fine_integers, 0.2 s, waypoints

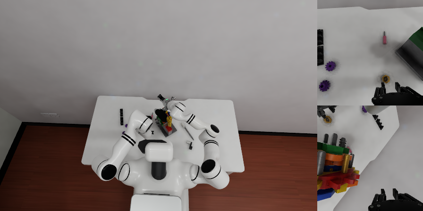R 543 15 262, 65 33 -69, 42 59 69, 23. L 366 100 60, 34 -2 -94, -3 -100 1, 30. Camera -157 -18 1373, 50 3 -87, 4 -100 -2
54324,1468,26208,9155,23088,8046,2289,36554,9967,5989,30821,-514,5421,3019

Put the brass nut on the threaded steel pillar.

54339,1463,26212,9155,23088,8046,2320,36892,9922,5321,30833,-508,5435,2940
